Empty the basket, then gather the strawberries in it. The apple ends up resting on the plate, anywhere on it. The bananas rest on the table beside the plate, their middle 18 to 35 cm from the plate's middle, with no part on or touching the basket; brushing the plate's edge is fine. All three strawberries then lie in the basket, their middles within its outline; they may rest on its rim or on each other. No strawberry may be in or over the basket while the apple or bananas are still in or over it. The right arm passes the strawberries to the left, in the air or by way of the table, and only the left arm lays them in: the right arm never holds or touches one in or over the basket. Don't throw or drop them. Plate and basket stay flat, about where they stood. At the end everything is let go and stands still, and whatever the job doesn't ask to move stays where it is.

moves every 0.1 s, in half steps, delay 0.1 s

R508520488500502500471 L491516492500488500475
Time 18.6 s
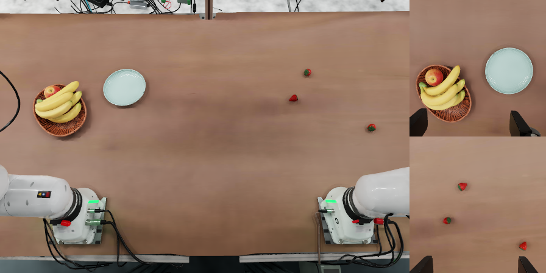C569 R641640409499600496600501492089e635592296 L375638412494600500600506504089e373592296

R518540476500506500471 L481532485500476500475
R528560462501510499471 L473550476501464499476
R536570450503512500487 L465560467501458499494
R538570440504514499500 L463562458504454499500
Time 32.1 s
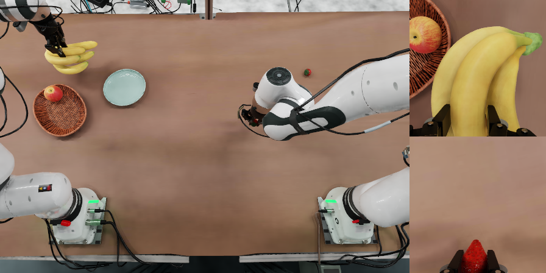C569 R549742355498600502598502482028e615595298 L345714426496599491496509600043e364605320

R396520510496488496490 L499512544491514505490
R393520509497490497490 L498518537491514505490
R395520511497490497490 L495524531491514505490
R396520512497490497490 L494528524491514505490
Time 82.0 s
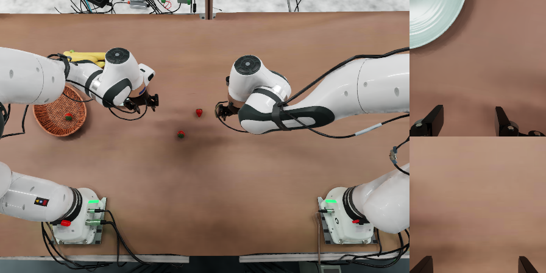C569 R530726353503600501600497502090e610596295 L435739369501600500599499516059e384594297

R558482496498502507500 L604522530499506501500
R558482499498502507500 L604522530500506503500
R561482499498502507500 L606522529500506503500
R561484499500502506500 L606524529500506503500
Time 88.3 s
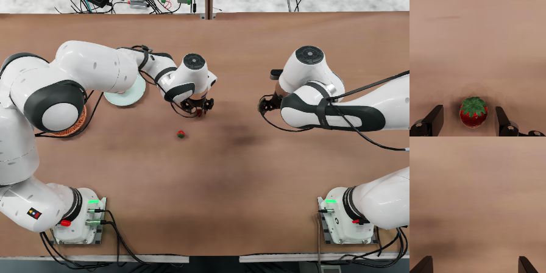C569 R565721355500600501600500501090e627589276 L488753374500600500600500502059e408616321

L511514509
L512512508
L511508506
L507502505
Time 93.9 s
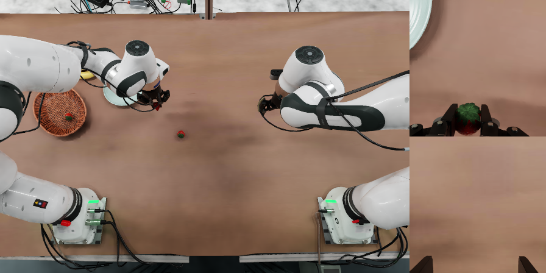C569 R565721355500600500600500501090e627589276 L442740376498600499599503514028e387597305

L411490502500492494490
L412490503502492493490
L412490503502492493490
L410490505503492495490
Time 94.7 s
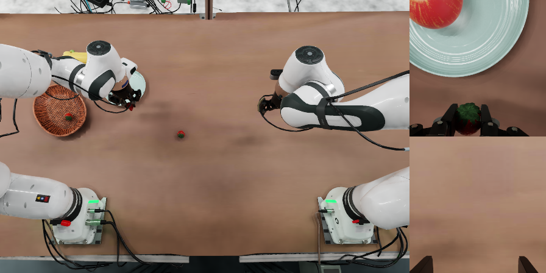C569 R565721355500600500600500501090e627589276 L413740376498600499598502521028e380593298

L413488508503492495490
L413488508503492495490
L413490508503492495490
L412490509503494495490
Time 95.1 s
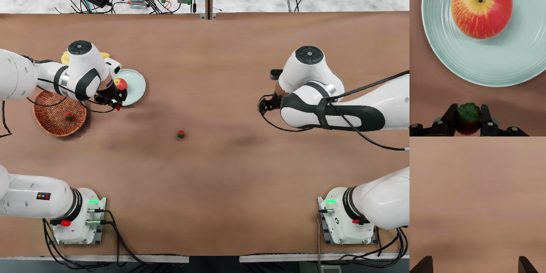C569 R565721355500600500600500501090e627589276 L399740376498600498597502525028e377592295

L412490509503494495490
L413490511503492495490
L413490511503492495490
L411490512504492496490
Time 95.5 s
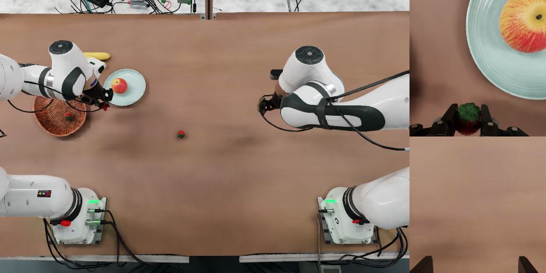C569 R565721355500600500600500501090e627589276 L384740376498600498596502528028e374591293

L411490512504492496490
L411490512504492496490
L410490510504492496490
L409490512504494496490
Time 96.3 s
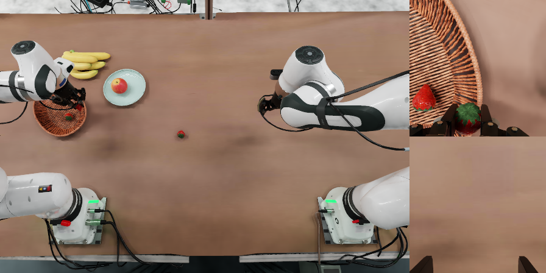C569 R565721355500600500600500501090e627589276 L356739375498600498594502535028e368591293

L405494523504492496490
L408506526504492496490
L415516528504492496490
L436522527502494496490
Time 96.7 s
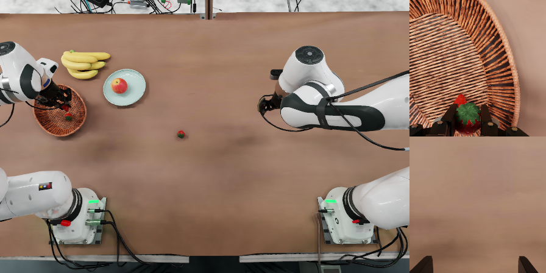C569 R565721355500600500600500501090e627589276 L343739374499600499592502539028e366591293

L453538531
L467546532
L473548532
L473546530503498497490
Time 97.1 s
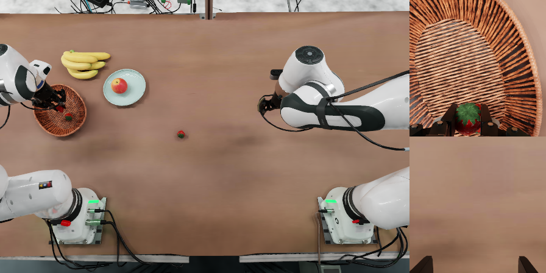C569 R565721355500600500600500501090e627589276 L337741374499600499591501540028e364592296

L474538528
L477530528
L481526527
L484526527
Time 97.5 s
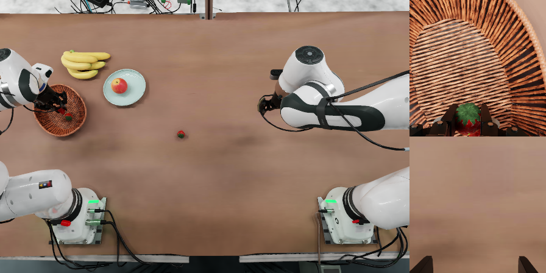C569 R565721355500600500600500501090e627589276 L335747374499600499591501541028e362594301

L486526526
L486528526
L486526526
L486520526
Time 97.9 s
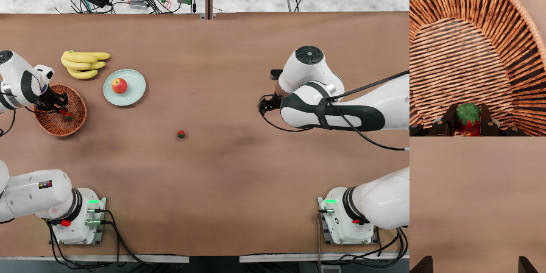C569 R565721355500600500600500501090e627589276 L335749374499600499591501541028e362595303

L486514526
L487510528
L487508528
L487508525
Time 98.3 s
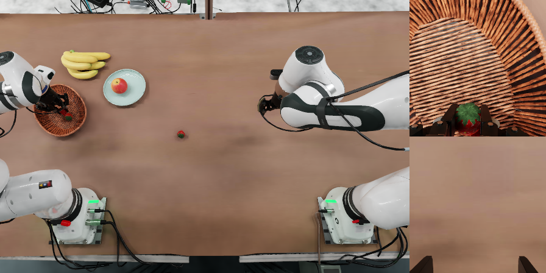C569 R565721355500600500600500501090e627589276 L335750375499600499591501541028e361596304

L489510521
L491510514
L494508508
L497502503
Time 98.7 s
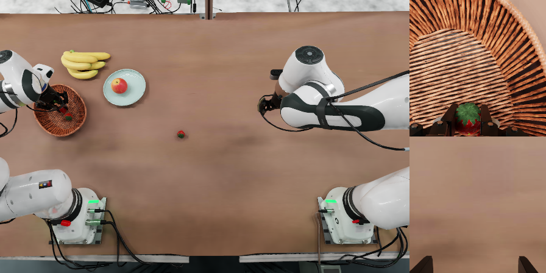C569 R565721355500600500600500501090e627589276 L333751377500600500591500541028e361597306

L500498500
L503496497
L503494497
L503494497
L503494497
L503494497
L503494497
L503494497
L503494497
L502494496
L502496496
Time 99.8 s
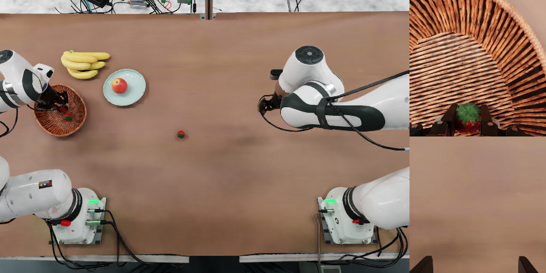C569 R565721355500600500600500501090e627589276 L333752378500600500591500541028e360597307

L503498495
L505500493
L503500492
L503500495
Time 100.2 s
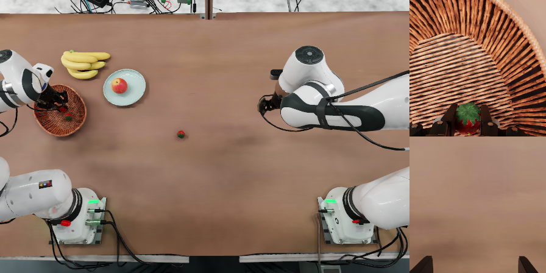C569 R565721355500600500600500501090e627589276 L333751378500600500591500541028e360597307

hold
hold
hold
hold
L500500500500500500532
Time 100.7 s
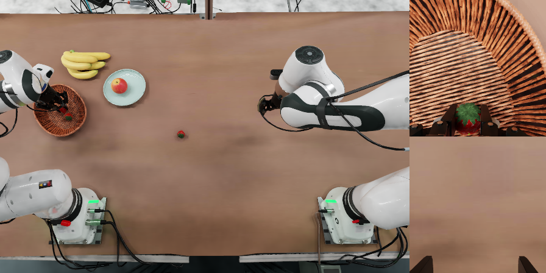C569 R565721355500600500600500501090e627589276 L333751377500600500591500541028e361597306

L500500500500500500532
L500496500500500500532
L500492500500500500522
L503472500500500500509
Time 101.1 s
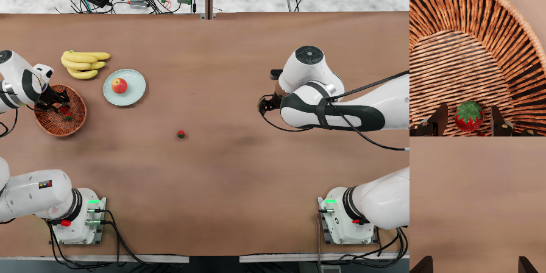C569 R565721355500600500600500501090e627589276 L333751378500600500591500541055e361597306

L504452499
L527440492
L547438487500502500500
L572454479499504501500
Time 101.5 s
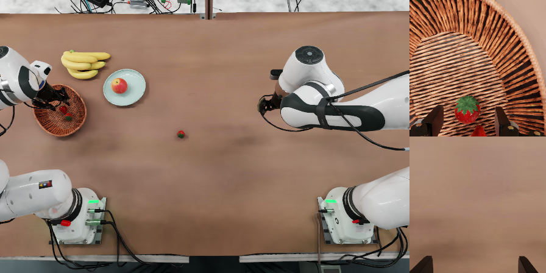C569 R565721355500600500600500501090e627589276 L334747378501600500591499541059e362595303

L587470474499504501500
L594486473500504503500
L594496473500506503500
L591498476498506504500
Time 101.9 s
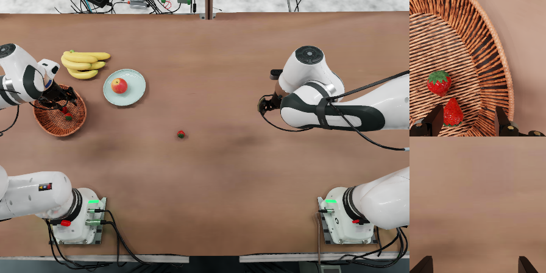C569 R565721355500600500600500501090e627589276 L348741375502600500593498537059e366592294

L586498480501506504500
L586498482501504504500
L585498484502504506500
L587496484504504504500
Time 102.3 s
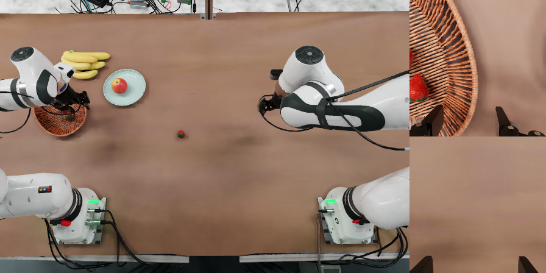C569 R565721355500600500600500501090e627589276 L362741370502600498594498533059e370591291

L587496484504504504500
L587496484504506504500
L589496485504504504500
L590496487505504503500
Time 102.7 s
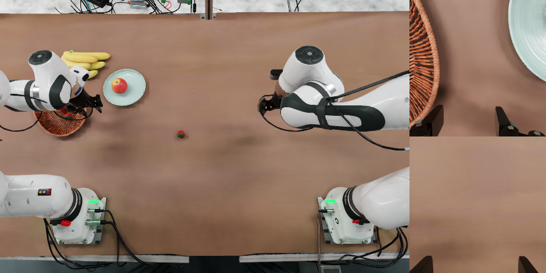C569 R565721355500600500600500501090e627589276 L376741367502600498596499529059e373590288

L590496487505504503500
L590496487504504502500
L593496487504504502500
L593496487504504502500
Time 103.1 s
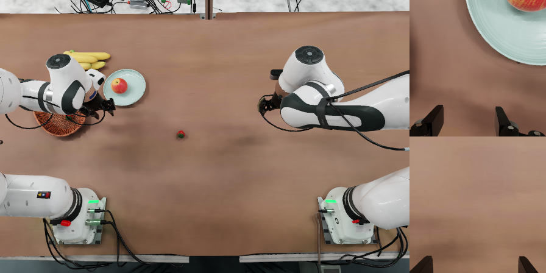C569 R565721355500600500600500501090e627589276 L390741364501600498597500524059e375590286

L596496487504504502500
L597496486
L598496487504502499500
L598496490504504499500
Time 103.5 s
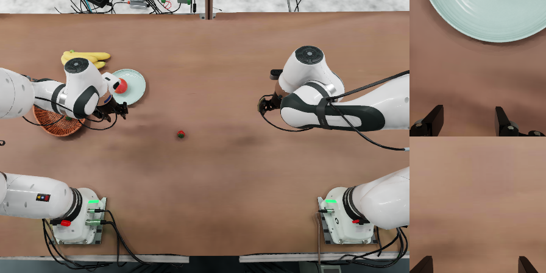C569 R565721355500600500600500501090e627589276 L403741360500600498598501520059e378590285

L601496493
L605496495503504500500
L608498498
L609500496501504499500
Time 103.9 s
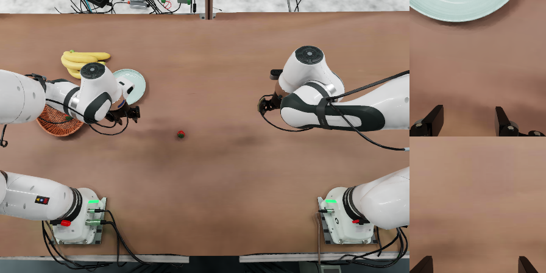C569 R565721355500600500600500501090e627589276 L416741356500600500599500516059e380590284

L609504496500504500500
L608508495497506500500
L611512495
L611514495499506501500
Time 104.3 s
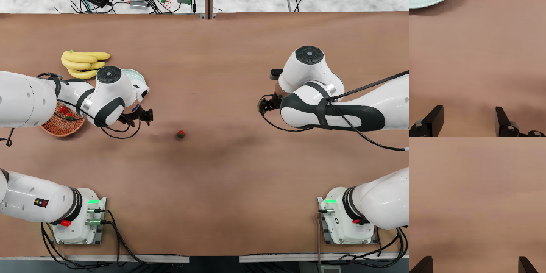C569 R565721355500600500600500501090e627589276 L430739353501600501599499512059e383590285

L612514497
L614514495499506501500
L614512495496506501500
L614512495496506501500
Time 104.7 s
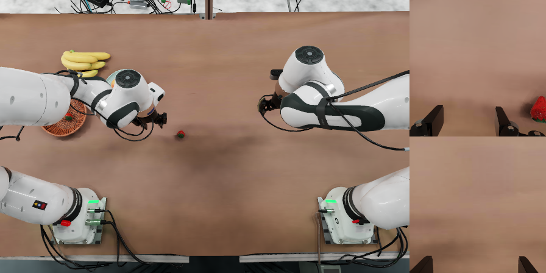C569 R565721355500600500600500501090e627589276 L444739350501600501600499508059e386591288

L609514496
L586514501499502501500
L576518502
L568518504499502501500
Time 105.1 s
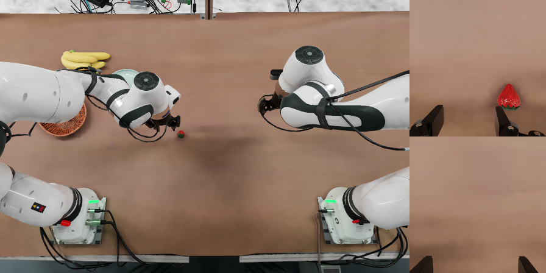C569 R565721355500600500600500501090e627589276 L457739347501600500600499504059e389593292

L562518504
L559516503
L551514506
L546516507
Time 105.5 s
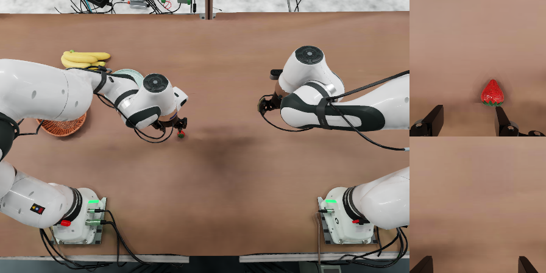C569 R565721355500600500600500501090e627589276 L463740346501600500600499502059e392594295

L542518508
L539520508
L539522508499498501500
L539522508
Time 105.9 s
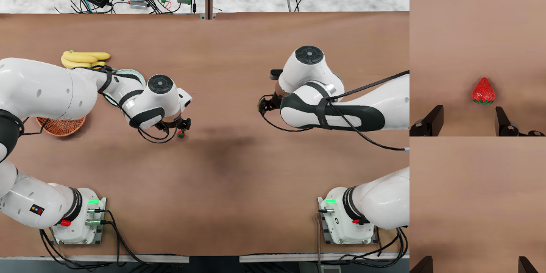C569 R565721355500600500600500501090e627589276 L465741345501600500600499502059e393595297

L535520509
L529518512
L525516513
L522514513
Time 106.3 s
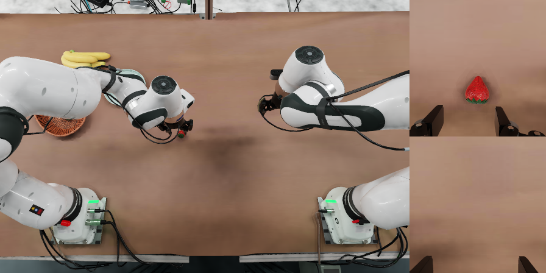C569 R565721355500600500600500501090e627589276 L468742345501600499600499502059e394596299

L520512514
L519512510
L514510506
L510506502
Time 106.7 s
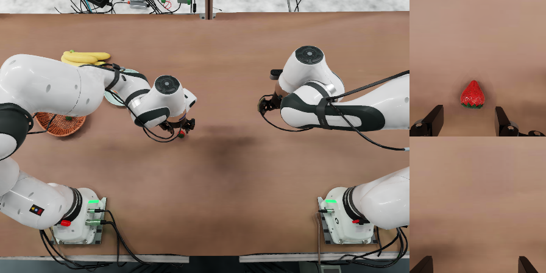C569 R565721355500600500600500501090e627589276 L470743346500600500600500503059e395597301

hold
hold
L496494498
L496494498
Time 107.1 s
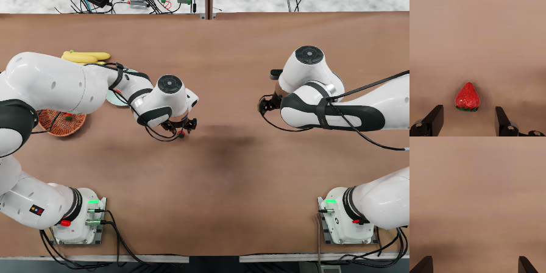C569 R565721355500600500600500501090e627589276 L471744347500600499600500503059e396599303

L496494498
L496494498
L494494500
L494494500
L494494500
L494496500
L493496498
L495498497
L495500497
L495502497
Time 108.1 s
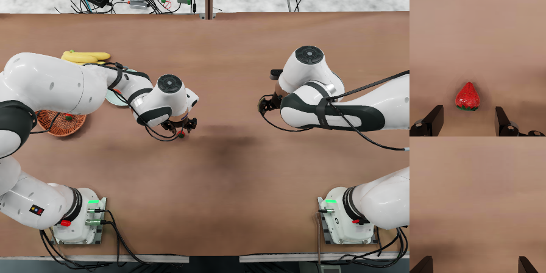C569 R565721355500600500600500501090e627589276 L471743347500600499600500503059e396598302

L497502497
hold
hold
hold
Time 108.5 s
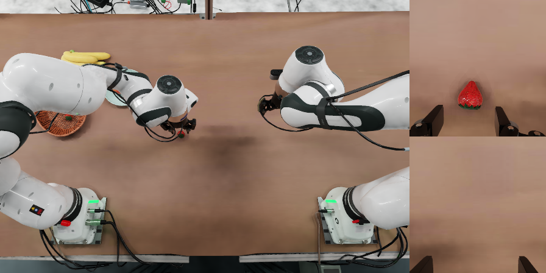C569 R565721355500600500600500501090e627589276 L470744346500600499600501503059e396598302

hold
L500518503
L501532504
L500542506
L501548507
L504542507
L507542507
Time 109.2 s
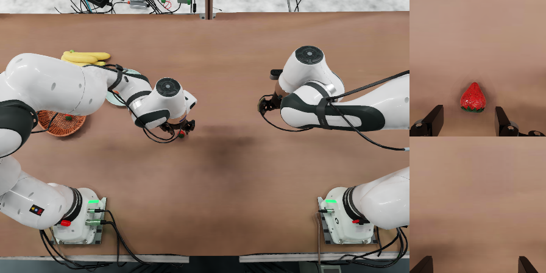C569 R565721355500600500600500501090e627589276 L469746346499600500600501503059e396599303

L509540508
L511538506
L511540506
L512540505
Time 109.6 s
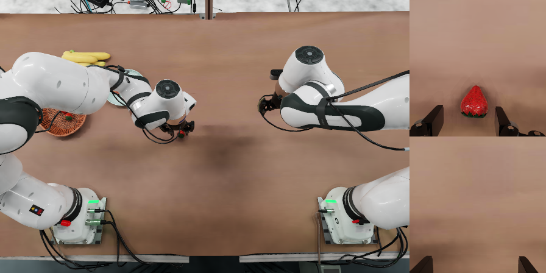C569 R565721355500600500600500501090e627589276 L468749346500600500600500503059e397600305

L511538506
L512532508
L512526508
L512522508
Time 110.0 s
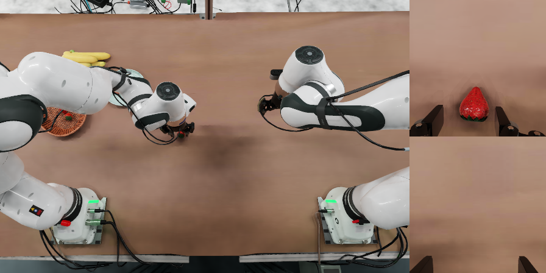C569 R565721355500600500600500501090e627589276 L468752346500600500600500503059e398601306

L514520509
L514520509
L512518508
L511514506
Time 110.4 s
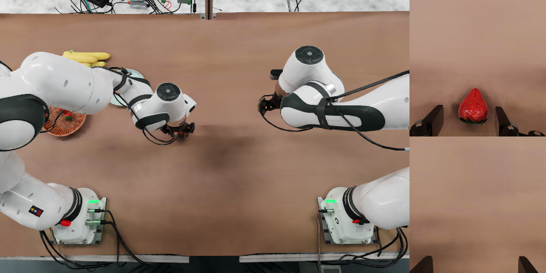C569 R565721355500600500600500501090e627589276 L469753346500600500600500503059e398602307

L508510506
L504504504
hold
L500494500
